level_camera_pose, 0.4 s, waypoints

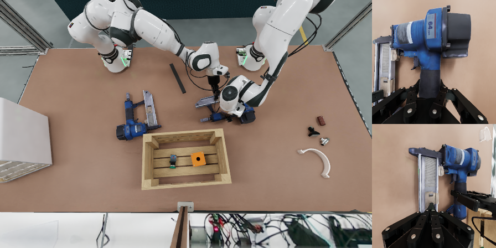R 196 898 518, 23 85 -48, 18 -52 -84, 0. L 258 915 390, 21 97 10, 23 5 -97, 55. Camera 937, -2 94 34, 100 2 0
R549724379523585452518448416000 L564729347521597510523505403055

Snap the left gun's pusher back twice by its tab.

R527729375518586452516450415000 L565729348521597511523506403014
